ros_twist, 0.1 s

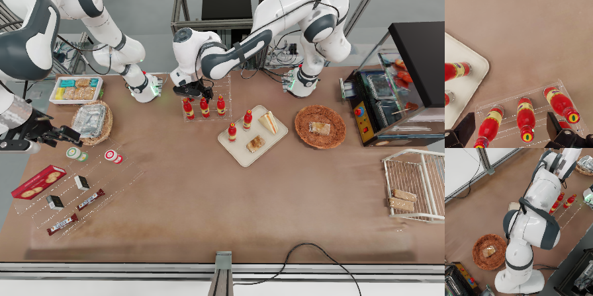R 269 -632 279, 4 2 -100, -28 -96 -3, 87. Camera 843 -492 1067, -37 -3 -93, 0 100 -3

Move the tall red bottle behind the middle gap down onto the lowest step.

twist: {linear: {x: 0.000, y: 0.000, z: 0.000}, angular: {x: 0.00, y: -0.03, z: 0.00}}
gripper: {position: 0.088}
